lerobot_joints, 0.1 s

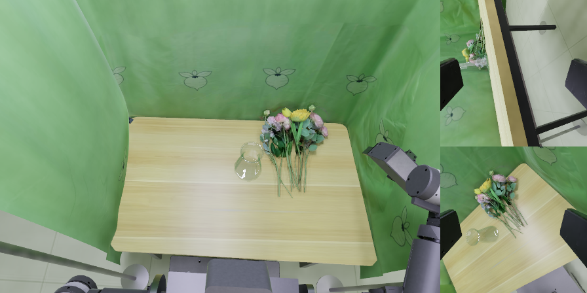R joints 87 102 70 80 -157 -69 -158, 383 -379 477, 57 1 -82, -53 -77 -37, 86. L joints -33 -52 153 -109 138 45 -23, 92 147 1, 71 -63 -31, -20 23 -95, 86. Camera 39 35 1246, 43 1 -90, 5 -100 1
{"right_j1.pos": 87.3, "right_j2.pos": 102.0, "right_j3.pos": 70.2, "right_j4.pos": 80.0, "right_j5.pos": -156.9, "right_j6.pos": -68.5, "right_j7.pos": -158.4, "right_grip.pos": 100, "left_j1.pos": -32.9, "left_j2.pos": -51.8, "left_j3.pos": 152.8, "left_j4.pos": -109.1, "left_j5.pos": 138.5, "left_j6.pos": 44.7, "left_j7.pos": -23.4, "left_grip.pos": 100}

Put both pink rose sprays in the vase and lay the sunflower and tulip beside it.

{"right_j1.pos": 87.3, "right_j2.pos": 102.3, "right_j3.pos": 70.3, "right_j4.pos": 80.2, "right_j5.pos": -156.8, "right_j6.pos": -68.4, "right_j7.pos": -158.3, "right_grip.pos": 100, "left_j1.pos": -34.2, "left_j2.pos": -57.0, "left_j3.pos": 157.8, "left_j4.pos": -116.0, "left_j5.pos": 138.6, "left_j6.pos": 48.7, "left_j7.pos": -32.9, "left_grip.pos": 100}
